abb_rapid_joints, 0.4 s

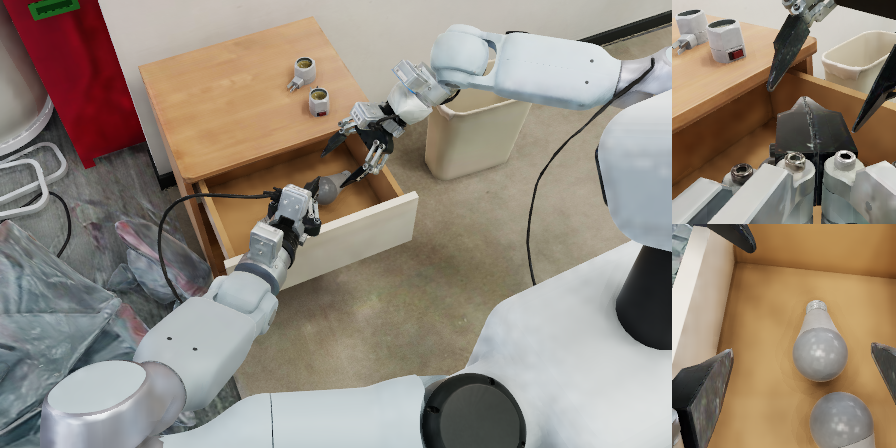R joints 16 57 -55 78 46 -18 -49, 554 80 469, 5 76 -64, 99 4 13, 72. L joints 134 21 -64 -112 -74 -28 1, 521 127 500, 67 -72 -17, -74 -67 -8, 0. Camera -124 414 1393, 51 -25 -82, -44 -90 1
T_ROB_R: MoveAbsJ [16.3,57.2,-55.1,78.5,46.2,-18.3,-49.4], vmax, fine, tool0;
T_ROB_R: g_MoveTo 72.3;
T_ROB_L: MoveAbsJ [133.8,21.4,-63.7,-111.9,-73.6,-28.4,0.6], vmax, fine, tool0;
T_ROB_L: g_MoveTo 0.0;

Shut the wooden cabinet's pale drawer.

T_ROB_R: MoveAbsJ [17.2,57.0,-54.7,78.3,46.7,-18.8,-50.3], vmax, fine, tool0;
T_ROB_R: g_MoveTo 73.4;
T_ROB_L: MoveAbsJ [138.5,16.9,-59.7,-120.6,-60.9,-31.0,-15.4], vmax, fine, tool0;
